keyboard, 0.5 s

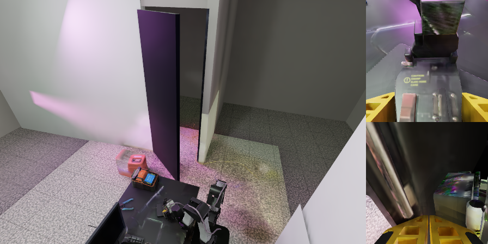R 124 1504 833, -72 56 41, -45 -83 34, 0. L -113 1355 758, -56 46 69, 77 0 63, 55. Camera 1519, 0 58 81, 100 0 0

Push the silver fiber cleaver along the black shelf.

R> a20 f1 w17 i1 e2 L> x41
